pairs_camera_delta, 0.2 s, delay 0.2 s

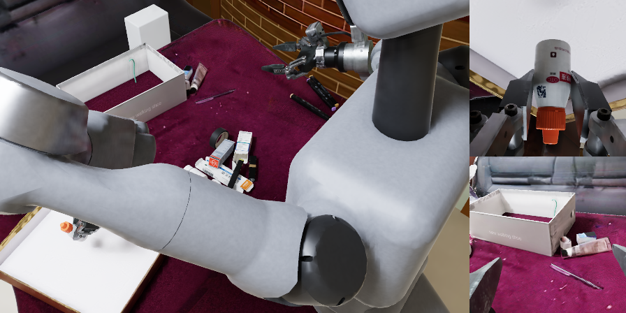R 84 -243 1165, -90 -8 42, 35 -70 63, 88. L -323 152 964, -50 56 67, 22 82 -52, 27. Camera 899, 0 -68 -74

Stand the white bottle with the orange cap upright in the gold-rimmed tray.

L: position x=-70 y=+24 z=+26 rotation rx=-11.0 ry=-4.3 rz=+19.9 grip=-27
